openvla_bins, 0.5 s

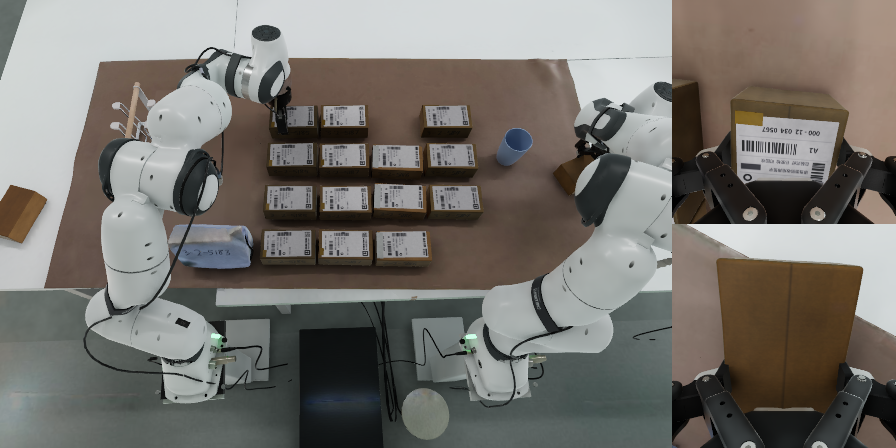R 734 -157 1241, 1 38 93, 46 82 -34, 79. L -163 -319 1322, 2 39 92, -9 -92 39, 88. Camera 1135, -1 -37 -93

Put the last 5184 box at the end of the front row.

103 113 82 134 106 125 111 134 127 92 130 151 141 255
